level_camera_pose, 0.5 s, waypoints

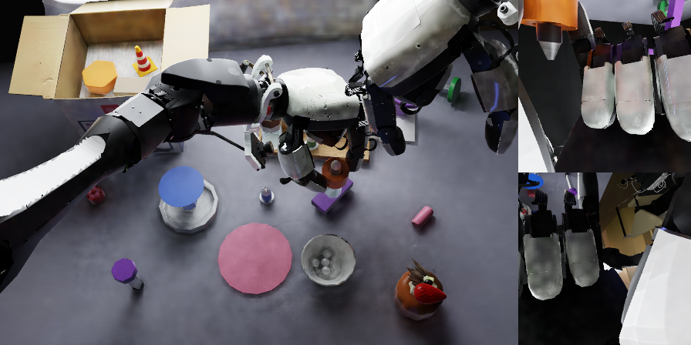R 136 446 268, 8 66 -75, 92 -35 -20, 71, tips 37 120 70, 41 24 77, 22 73 5, 37 71 -9, 48 71 -25. L 52 635 334, 48 48 -73, 84 -1 55, 32, tips 44 -100 70, 44 -41 73, 22 -72 11, 34 -72 -3, 47 -70 -18. Camera 712, -7 88 47, 100 8 0
R534611317508566425592465480071t500500500i500500500m500500500r500500500l500500500 L513659333548548427584499555032t500500500i500500500m500500500r500500500l500500500

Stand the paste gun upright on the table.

R534611317508566425592465480076t500499500i500501500 L513660333549546426583500555019
